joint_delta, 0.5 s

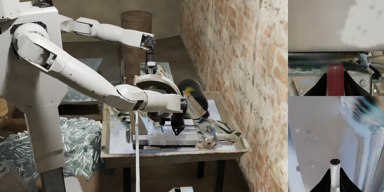R joints -54 -27 77 44 46 44 47, 695 -223 53, 1 13 -99, 38 92 12, 12. L joints 67 28 -78 -77 5 22 76, 629 -17 317, -14 -35 -93, -93 37 0, 24. Camera -171 -1661 1260, 36 79 -50, 91 -42 0

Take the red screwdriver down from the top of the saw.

R483502521489486499490515 L500500500500500500500488
